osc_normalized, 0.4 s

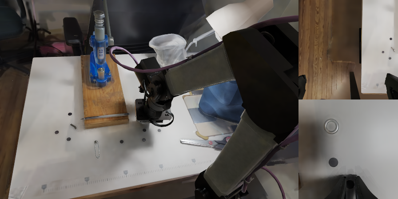R 297 -167 17, 32 -3 -95, -11 -99 -1, 10. L 269 278 308, 45 2 -89, 1 -100 -1, 90. Camera -78 7 563, 62 -27 -74, -25 -96 14

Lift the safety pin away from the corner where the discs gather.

[0.040, 0.002, 0.053, 0.000, 0.002, 0.042, 0.79, 0.000, 0.000, 0.000, 0.000, 0.000, 0.000, -1.00]
